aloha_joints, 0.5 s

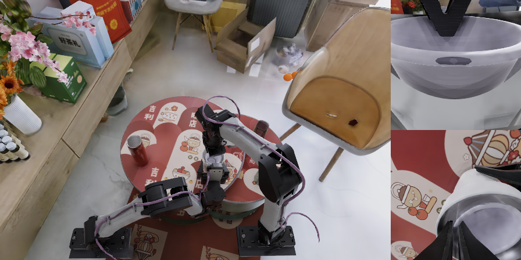R joints 33 106 86 -63 1 108, 313 -111 133, 10 4 -99, -96 -25 -11, 5. L joints -74 150 76 73 -74 0, 293 -118 60, 100 1 0, 1 -100 -1, 80. Camera -129 -27 975, 54 -2 -84, -1 -100 2
[-1.284, 2.615, 1.320, 1.280, -1.293, -0.005, 0.89, 0.572, 1.852, 1.496, -1.107, 0.019, 1.890, 0.06]

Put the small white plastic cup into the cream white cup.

[-1.284, 2.615, 1.320, 1.280, -1.293, -0.005, 0.43, 0.569, 1.880, 1.490, -1.095, 0.015, 1.887, 0.00]
